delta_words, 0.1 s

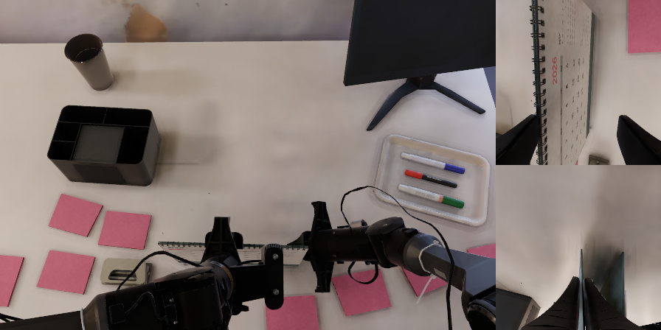R 77 807 216, -60 78 17, 0 21 -98, 3. L -42 657 146, 12 92 37, -2 37 -93, 67. Camera 849, -2 90 44, 100 2 0

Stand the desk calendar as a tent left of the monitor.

R right 2 near 4 tipaway 0 close 3 L left 4 down 14 away 3 tipnear 2 ccw 2 tipleft 1 close 1
